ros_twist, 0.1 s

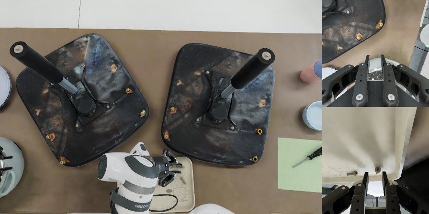R 335 -67 26, -10 -70 -70, 99 -14 -1, 27. L 377 439 273, 0 -1 -100, -100 -7 0, 26. Camera 450 15 874, 15 -1 -99, 1 -100 1

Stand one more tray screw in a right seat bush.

right_twist: {linear: {x: 0.000, y: 0.000, z: 0.000}, angular: {x: 0.00, y: 0.00, z: 0.00}}
right_gripper: {position: 0.027}
left_twist: {linear: {x: 0.000, y: 0.000, z: 0.000}, angular: {x: 0.00, y: 0.00, z: 0.00}}
left_gripper: {position: 0.026}
